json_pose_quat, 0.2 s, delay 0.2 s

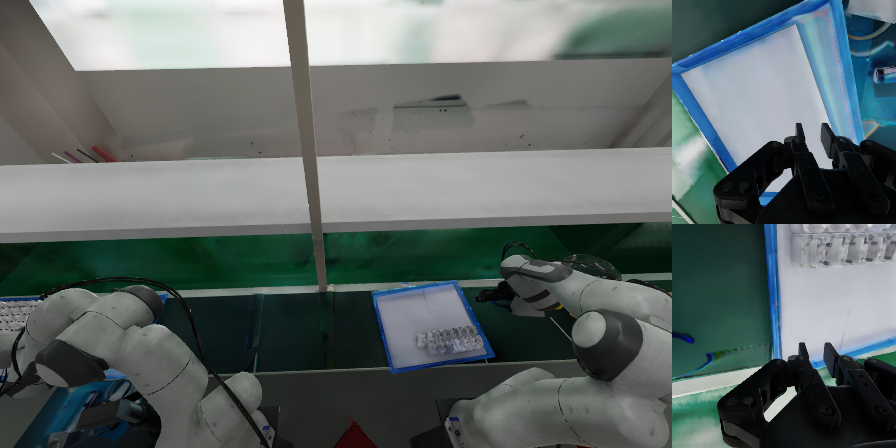R 392 -532 146, 20 36 -91, -8 93 36, 24. L 242 999 135, 27 7 -96, -92 32 -24, 24. Camera -100 75 1142, 69 -2 -72, -3 -100 -1
{"right": {"position": [0.392, -0.532, 0.146], "rotation": [0.105, -0.020, 0.977, 0.184], "gripper": 0.024}, "left": {"position": [0.242, 0.999, 0.135], "rotation": [0.131, -0.582, 0.800, -0.054], "gripper": 0.024}}

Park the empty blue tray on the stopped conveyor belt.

{"right": {"position": [0.400, -0.545, 0.121], "rotation": [0.088, -0.025, 0.976, 0.199], "gripper": 0.025}, "left": {"position": [0.217, 1.053, 0.113], "rotation": [0.149, -0.624, 0.762, -0.091], "gripper": 0.025}}
